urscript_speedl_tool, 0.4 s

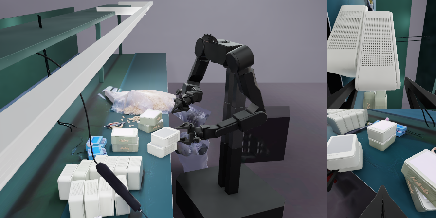R 60 698 1862, -71 42 -56, -62 1 78, 0. L 79 758 1665, -99 0 -15, 0 -100 1, 71. Camera 840, 0 34 94, 100 0 0

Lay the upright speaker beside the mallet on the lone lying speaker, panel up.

speedl(in_tool([0.000, 0.000, 0.000, 0.00, 0.00, 0.00]), a=5) # right
rq_move(255) # right
speedl(in_tool([-0.005, -0.004, -0.087, 0.00, 0.00, 0.00]), a=5) # left
rq_move(70) # left
